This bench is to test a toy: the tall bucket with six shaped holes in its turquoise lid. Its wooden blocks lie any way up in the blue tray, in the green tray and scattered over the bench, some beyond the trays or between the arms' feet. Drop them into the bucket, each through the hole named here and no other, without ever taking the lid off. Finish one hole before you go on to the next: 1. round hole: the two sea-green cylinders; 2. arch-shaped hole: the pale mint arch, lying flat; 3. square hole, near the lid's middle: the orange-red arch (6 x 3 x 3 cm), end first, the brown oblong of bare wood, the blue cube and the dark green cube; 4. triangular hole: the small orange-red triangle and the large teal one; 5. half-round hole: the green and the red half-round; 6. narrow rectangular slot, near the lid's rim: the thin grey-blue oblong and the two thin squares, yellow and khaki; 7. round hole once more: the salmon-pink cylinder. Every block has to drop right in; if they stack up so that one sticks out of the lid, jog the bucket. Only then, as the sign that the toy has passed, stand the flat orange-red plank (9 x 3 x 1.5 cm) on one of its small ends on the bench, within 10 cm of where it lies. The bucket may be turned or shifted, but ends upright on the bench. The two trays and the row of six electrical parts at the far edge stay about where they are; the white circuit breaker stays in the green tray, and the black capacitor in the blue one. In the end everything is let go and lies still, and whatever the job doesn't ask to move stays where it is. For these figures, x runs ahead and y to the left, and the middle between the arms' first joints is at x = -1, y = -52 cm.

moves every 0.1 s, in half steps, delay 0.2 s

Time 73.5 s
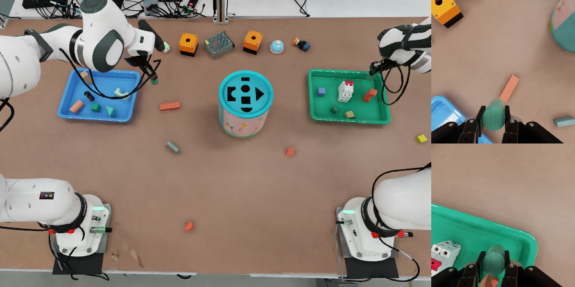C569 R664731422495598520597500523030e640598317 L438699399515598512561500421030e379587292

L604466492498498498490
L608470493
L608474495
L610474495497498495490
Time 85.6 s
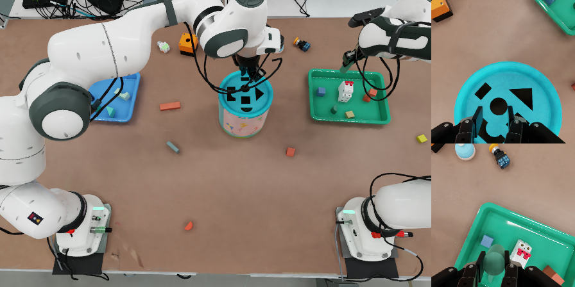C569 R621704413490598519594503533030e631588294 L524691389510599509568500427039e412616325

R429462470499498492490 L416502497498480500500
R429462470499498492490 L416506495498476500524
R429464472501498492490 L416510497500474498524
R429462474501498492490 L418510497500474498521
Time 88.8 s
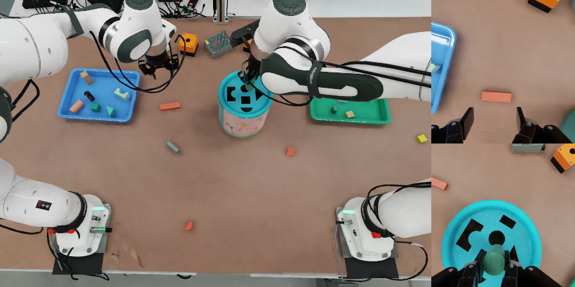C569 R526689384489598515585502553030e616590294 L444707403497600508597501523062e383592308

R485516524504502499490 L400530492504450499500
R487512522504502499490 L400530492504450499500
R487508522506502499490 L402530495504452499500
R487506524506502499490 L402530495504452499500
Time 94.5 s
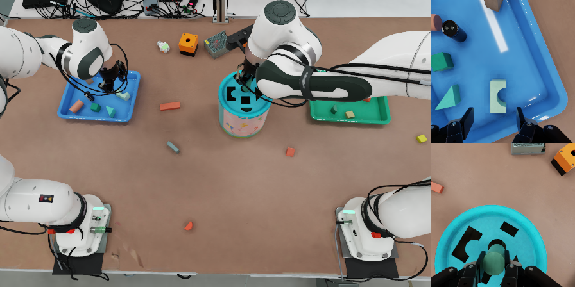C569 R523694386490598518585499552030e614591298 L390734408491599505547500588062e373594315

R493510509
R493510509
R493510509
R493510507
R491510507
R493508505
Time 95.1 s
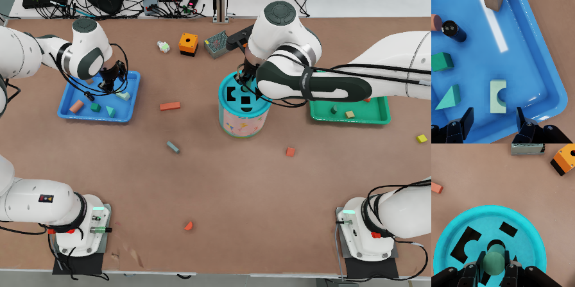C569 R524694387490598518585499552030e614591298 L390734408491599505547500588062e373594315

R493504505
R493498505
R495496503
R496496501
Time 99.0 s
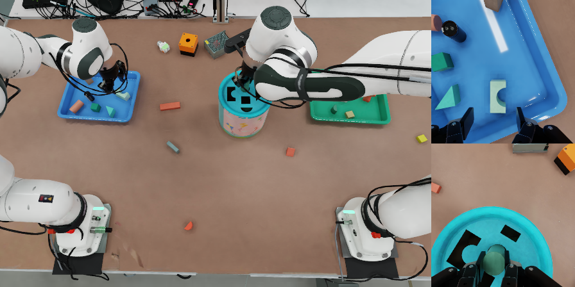C569 R522698388490598518585499553030e612593301 L390734408490599505547500588062e373594315

R491500509489500492509 L471536518500502500500
R489504509493500495509 L469542522
R489504507494500497500 L470546526
R491504505494500497500 L476546525
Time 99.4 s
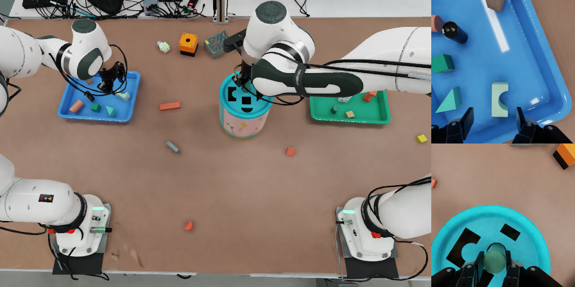C569 R523698387494599514585497552037e612594302 L388736408490599504547501588062e373595317

R492502503 L481544522
R491490505 L485538520
R491482505 L487534518
R494462503 L490528517
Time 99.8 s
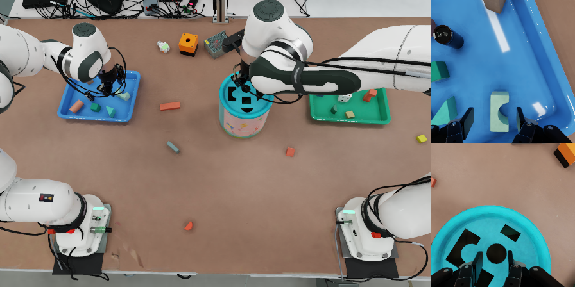C569 R523698387495599512585497552039e611594304 L385742410490599503547502588062e372598321

R498448500 L490524515
R528450500500504500500 L490520513
R559458498500508502500 L492518513
R574468494498508502500 L492514513
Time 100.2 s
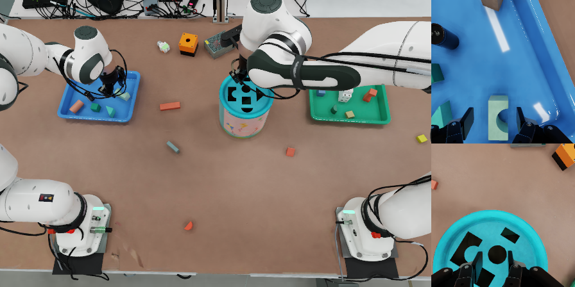C569 R522694389496599512585497552039e611594304 L385746410491600503547502588062e372600324

R592480490498510502500 L492512513
R603490482497512504500 L492512513
R610498477497512504500 L492512511
R614502477497514506522 L492510511
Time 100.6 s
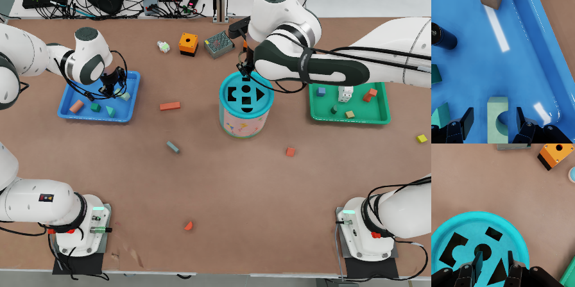C569 R530690393498599513588495547039e613593302 L385747411491600503548502588062e372600325

R612504479499514506522 L492510511
R610506481499514508521 L492508511
R608510480499514508508 L492508511
R606512480501514508500 L495506509
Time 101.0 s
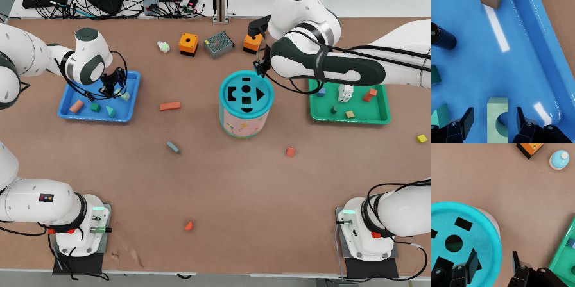C569 R545691394500599512592495540057e617590297 L385747411491600503548501588062e372601325

R604512480501514508500 L497504506
R604512480501516508500
R604512480501516508500
R603512482501518508500
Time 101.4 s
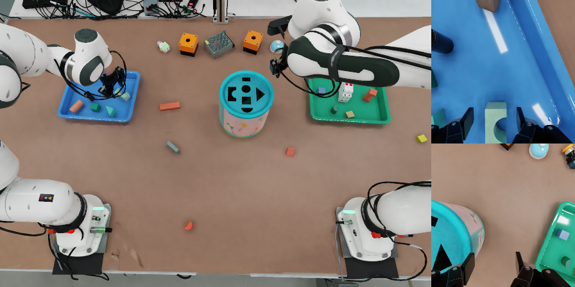C569 R560694395501599511595495532060e621589292 L384748412491599505548500588062e372601326

R603512482501518508500
R601514482503518508500
R599514481503518508500
R597514481503518508500 L502500498500498500460
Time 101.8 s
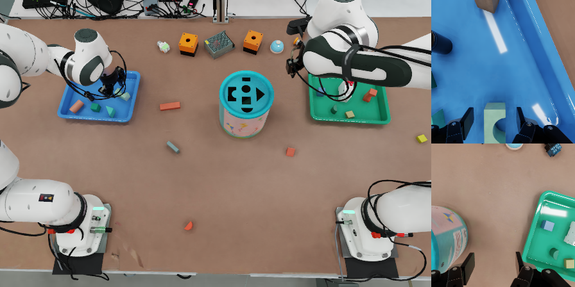C569 R574697396502599510597495522060e624588289 L384748412491599505548500588062e372601326

R597514481503518508500 L502500498500498500460
R595514483503518508500 L502500498500498500460
R597516483503520508500 L500500498500500500460
R597518483503520508500 L500500498500500500471
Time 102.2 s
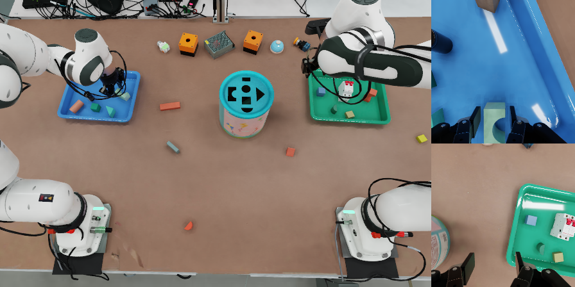C569 R589700397503599510599495512060e626587287 L384748412491599505548500588037e372601326

R593518482503520508500 L498500498500500500471
R593518482503520508500 L498500498500500500472
R593518482503522508500
R591518482505520509500
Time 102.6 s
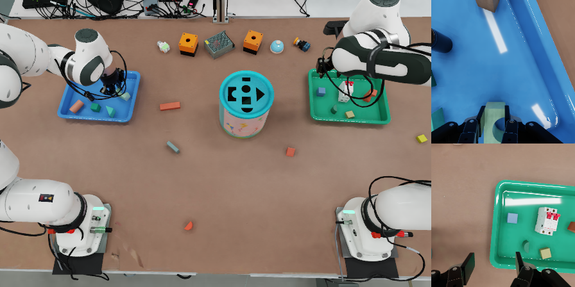C569 R603704398504600509600496501060e628587287 L384748412491599505548500588029e372601326

R591520484505522507500
R591522484505522507500
R589524486505522507500
R588528488503522506500
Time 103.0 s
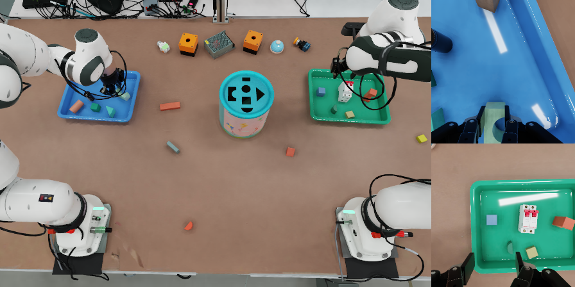C569 R618707399504600509599497490060e630587288 L384748412491599505548500588029e372601326

R588532492503522506500
R586534494503522506500
R587540498503522505500 L500496498
R587544500503522505500 L500492498
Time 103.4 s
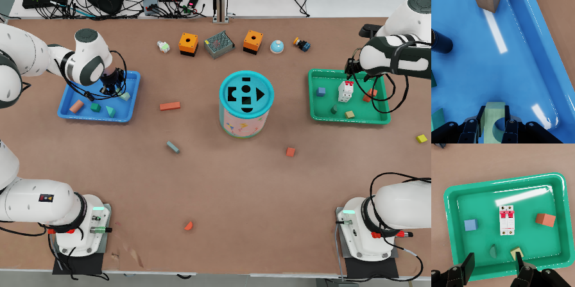C569 R631710399505600509598497479060e632587289 L384748412491599505548500588029e372601326

R585546499503520505500 L500490498
R585548499503520505500 L500480498
R583548501503520505500 L500470498
R564538501503516505500 L500468498
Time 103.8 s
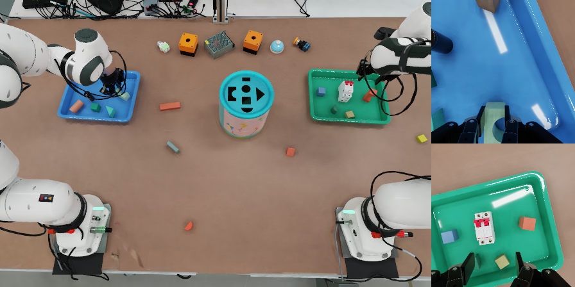C569 R645715399505600508595498468060e634588293 L384748412491599505547500588029e372601326

R554536503503514505500 L501456496
R546532504503512505500 L501450492
R535526507503510505500 L501450490
R529526506503508505500 L504448488
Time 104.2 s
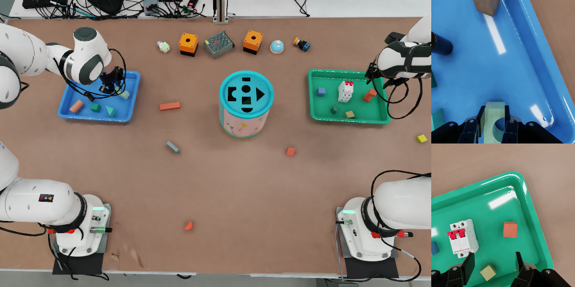C569 R655721399506600508592498461060e636589298 L384746413490599506547499588029e372600325

R524522505503506505500 L506450487
R518520504505506505500 L508454485
R516518504505506505500 L510460483
R512514502505506505500 L510466483494502497490
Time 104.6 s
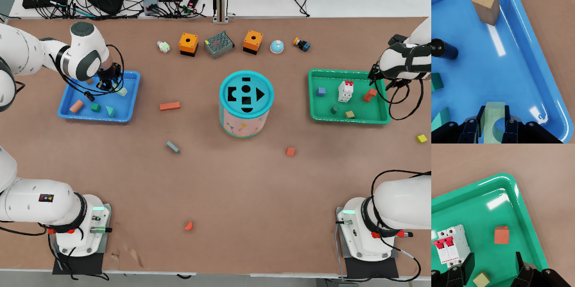C569 R660725400506600507591497458060e637590301 L383741414489599507547499588029e372598322

R510514501503504505500 L510474483494502497490
R508516501503504505500 L510480483495502495490
R510518501503504505500 L510484485495502495490
R508516501505504505500 L510486483495502495490
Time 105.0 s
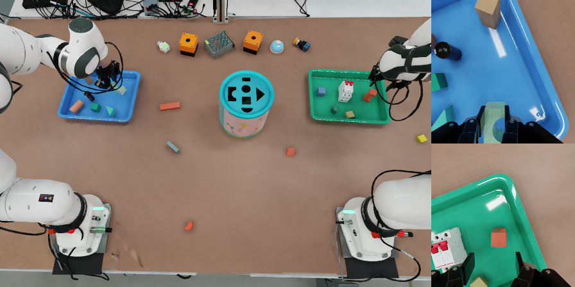C569 R661727400507600507590497457060e637591303 L382738414488599507547499588029e372597320

R508512501505504505500 L510486485495502495490
R506506501505504507500 L510486485495502495490
R504504499505504507500 L508486487
R502502498505504505500 L505488493
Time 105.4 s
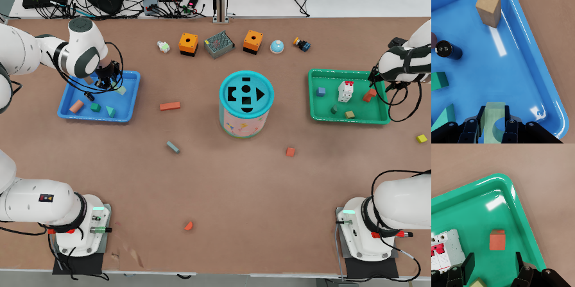C569 R662729400507600507590497457060e637592304 L383737413489599506547500588029e372597320

R502502498503502505500 L501494496
R503502496
R499502496 L496504499
R497502495 L498504500
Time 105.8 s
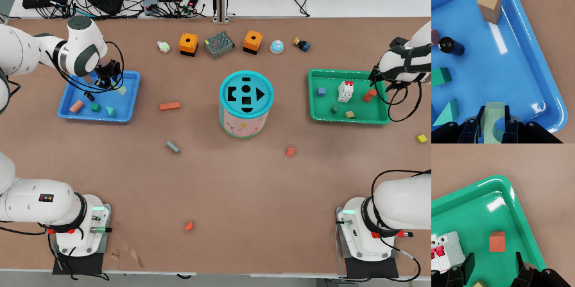C569 R663729401506600508589499455060e638592304 L384735412490599505548500588029e372596318

R495502495 L500504502
R493502495 L502502502
R495500495 L503502505
L501502504
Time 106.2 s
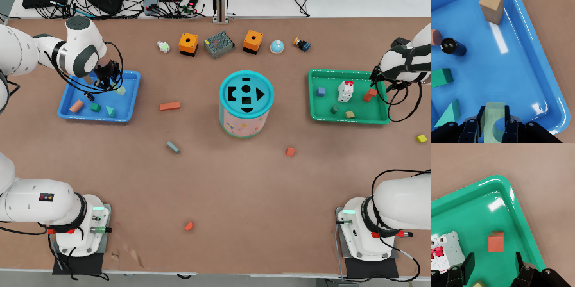C569 R663729401505600509589500455060e638592305 L384735412490599504548501588029e372596318

L501502504
L501502504
L501502504
L501502504
L501502504
R502504502 L508492503
R501510504 L514480502502502500490
R503518506 L537462497502510500490
R505528509 L556446491502514500490
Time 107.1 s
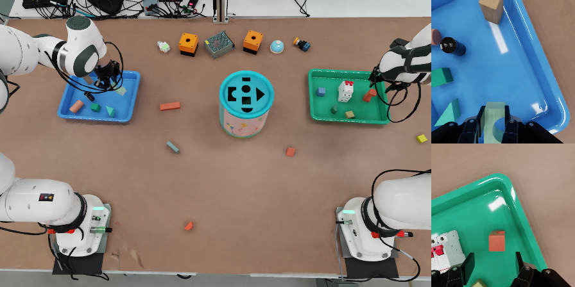C569 R662730400505600509589500455060e638592305 L384735412490599504548501588029e372596318

R505530509 L560440486500516500490
R505534509 L567436481498518502490
R505532511 L570438477498520502490
R505530511 L572440477497522504490
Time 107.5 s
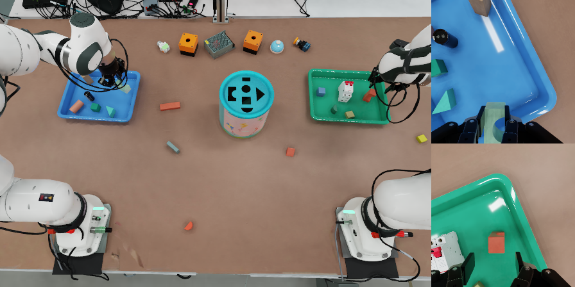C569 R663731401505599509589500455060e638592306 L392730411492599506553499585029e373594315

R504528513 L576442478500522502490
R504526513 L578444478500524502490
R504526515 L576446478498524502490
R504526515 L576446478497524504490
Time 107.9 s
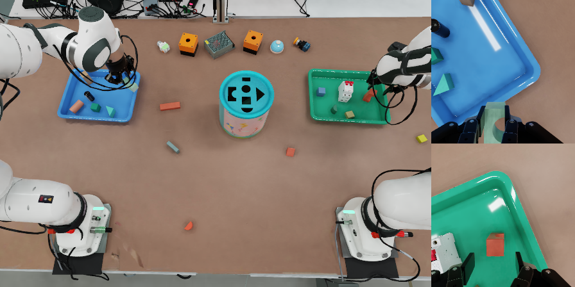C569 R663734401505599509589500455060e638593308 L404722409493599507562499578029e375592310

R504526515 L578446478497524504490
R504526515 L577448480500522502490
R504526517 L579448481500524502490
R506526517 L577450480500524502490
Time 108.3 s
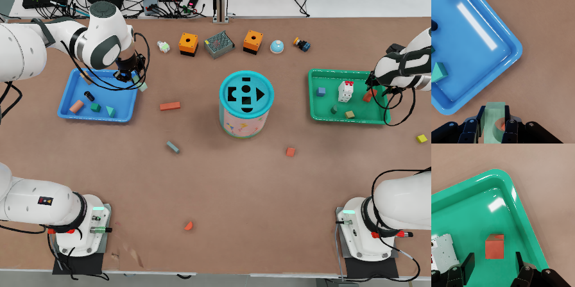C569 R663737401505599509589500455060e639594310 L416716406493599508572499570029e377591306

R506526517 L575450480498524502490
R506524517 L577452480498524502490
R505524519 L579452481498524502490
R504524519 L579452483499522504490
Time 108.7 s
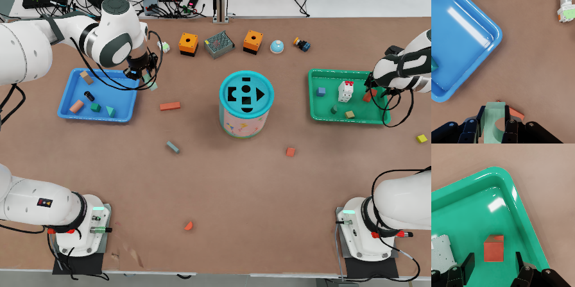C569 R663739401505599509589500455060e639595311 L429710403495599509580498560029e379590304

R504522519 L581454483499522504490
R504522519 L583456483499522504490
R504520519 L581458487498524502490
R506518517 L582462489498524502490
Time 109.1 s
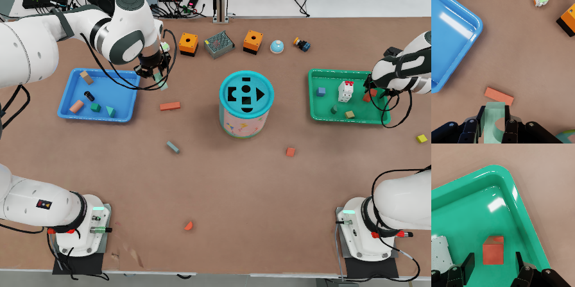C569 R663741401505599509589500455060e639596313 L442703400496599510586498550029e381590303

R506516517 L584466491498524502490
R506516517 L586470492497522504490
R504514517 L590474492497522504490
R504514517 L592476494497522504490
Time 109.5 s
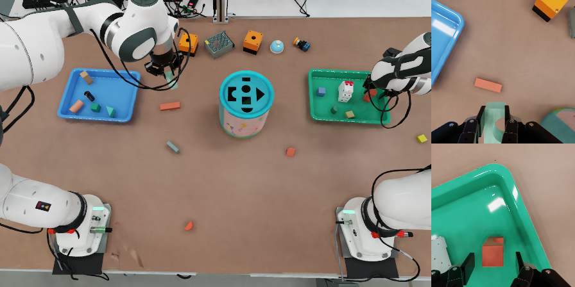C569 R663742401505599509589500455060e639596314 L454697397498599511592498539029e383591302

R504512517 L589478498499522504490
R504512517 L589480500499520504490
R504510517 L589480502501520506490
R504510517 L586482504501520506490
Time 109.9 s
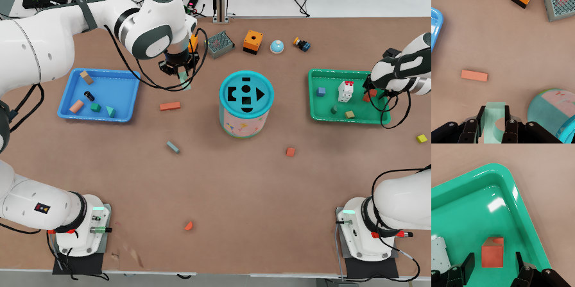C569 R663743401505599509589500455060e639596314 L468692393500600510596497529029e387592305

R504510515 L588484504503522506490
R503508510 L590486504503522506490
R501506506 L588490506503520506490
L592494506503518506490
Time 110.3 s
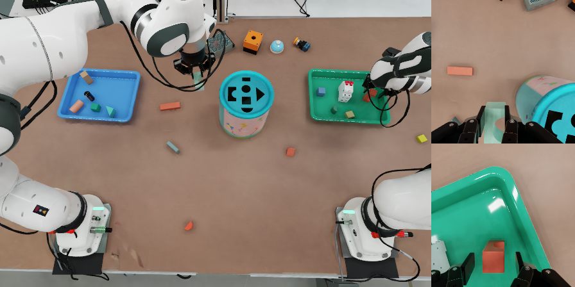C569 R664744403505599509589500455060e640597316 L481688390502600509598497518029e391595308

L594500507503518506490
R499496496 L580504509503516506490
R499494496 L575512510503514506490
R499494496 L573518512503512506490
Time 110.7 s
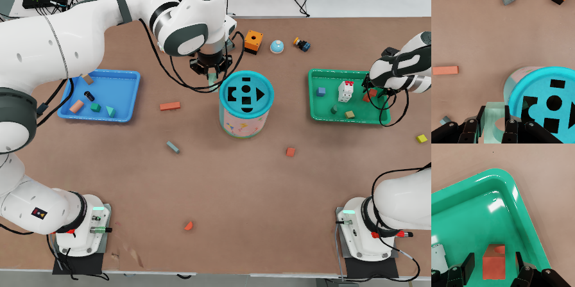C569 R664745404505599509589500455060e640598317 L495686387502600509600497508029e396598313

R499494496 L565526513503510506490
R499494496 L557532514503510506490
R499496496500500500460 L542538516505506507490
R499496496500500500460 L528538518505504507490
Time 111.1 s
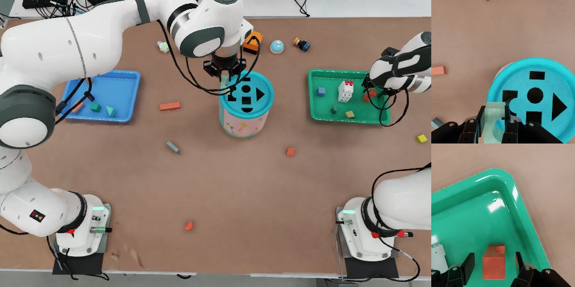C569 R664745404505599509589500455060e640598317 L505688385503600509600497502029e402603317

R499496496500500500460 L518534519505502505490
R499496496500500500460 L511530520507502505490
R499496494500500500470 L507524521507500505490
R499496496500500500470 L507522521508500503490
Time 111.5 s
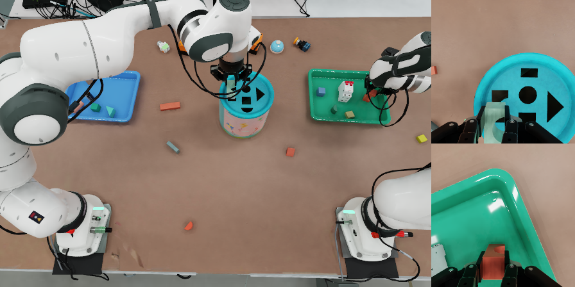C569 R664745404505599509589500455030e640598317 L510693384503600507600498499029e405607320

R499496496500500500470 L507520521508500503490
R499496496 L507520521510500503490
R499496496 L505520521510500503490
R499498496 L505520521510500503490
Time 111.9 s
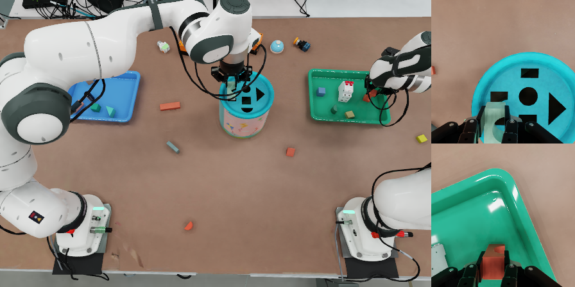C569 R664744404505600509589500455029e640598317 L510695384502600507600498499029e406608320

R499494496 L504522519507500505490
R499490496 L502522518507500505490
R499480496 L502522518507500505490
R500472498 L502522518510500503490
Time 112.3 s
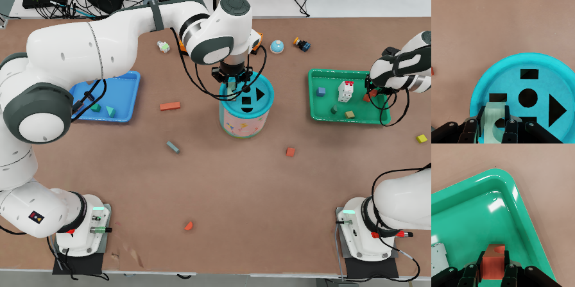C569 R664744403505600509589500455029e640598316 L510697385503600507600498499029e406608321

R500462498 L502518518510500503490
R500460498 L502516518510500503490
R502464498 L500514518509498505490
R503470496 L500512518509498505490
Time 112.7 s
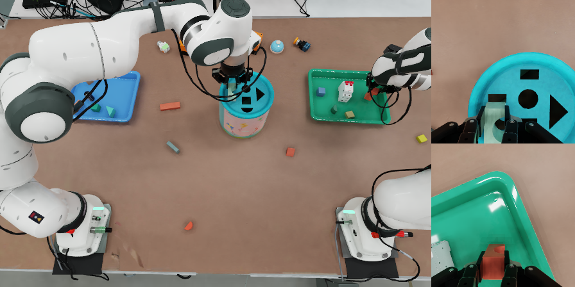C569 R663740403504600509589500455029e639596314 L511698385503600507600497498029e406609321

R503476496 L500512518509498505490
R505480497 L500512518509498505490
R505482497 L500510514508498503490
R506482499 L503506510
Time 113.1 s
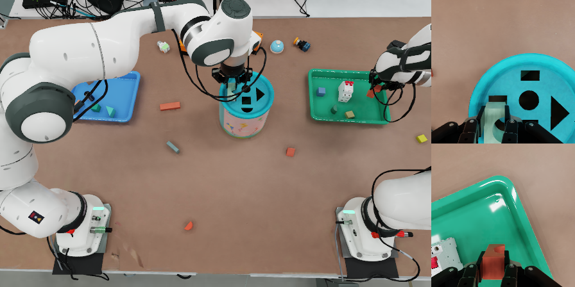C569 R663735403504600509589501455029e639594310 L510699385502600508600498498029e407609321

R506482499 L503502506
R506488499 L501500504
R506494499 L501498504
R508498499 L502496502
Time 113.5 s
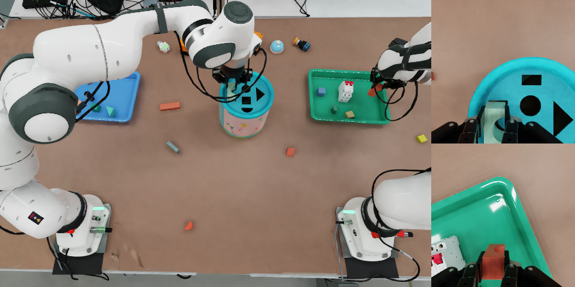C569 R663732403503600509589501455029e639593308 L510700387501599511600500498029e407609321

R508502499
R508502499
R506502501
R506500501
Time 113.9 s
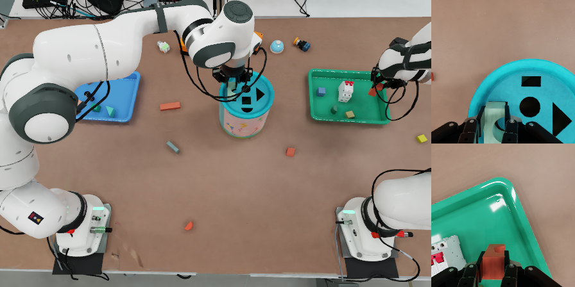C569 R663731403503600509589501455029e638593308 L510700387501599511600499499029e407609321

hold
hold
hold
hold
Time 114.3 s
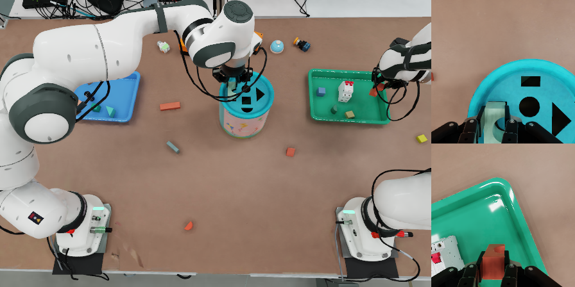C569 R664731403504600509590500456029e638593308 L511700387501599511600499499029e407609321

hold
hold
hold
hold
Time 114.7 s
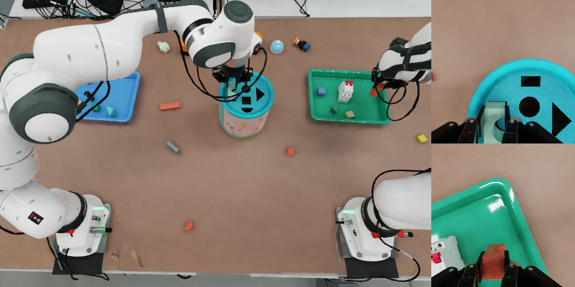C569 R664731403505600509590500456029e638593308 L511700387501599511600499499029e407609321

L500500498
L503502496498502500490
L503502496
L503502496
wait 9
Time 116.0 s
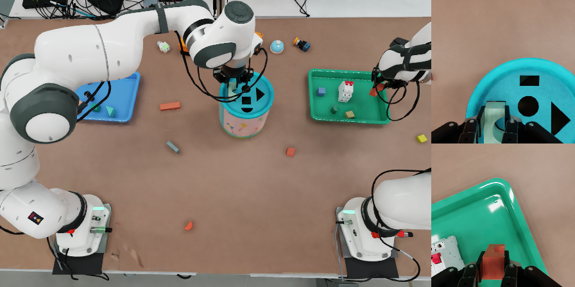C569 R664731403505600509589500455029e638593308 L511700387501599511600499498029e408610322

hold
L500502500
L500504500
L500506500
L500508500
L500508500
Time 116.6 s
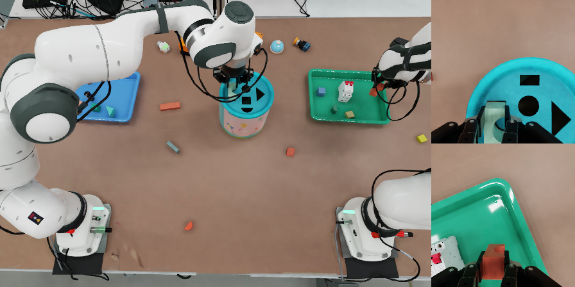C569 R664731403505599509589500455029e638593308 L511700387501599511600499498029e408610322

L500508500
L502508500
L502508502
L502510502
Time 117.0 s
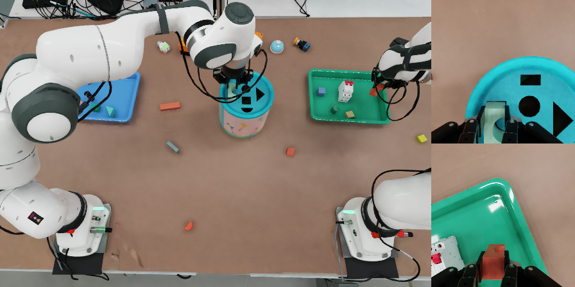C569 R664731403505599509589500455029e638593308 L511701386500599510600500498029e408610322

L502510502
L502508502
L502504502
L502502502
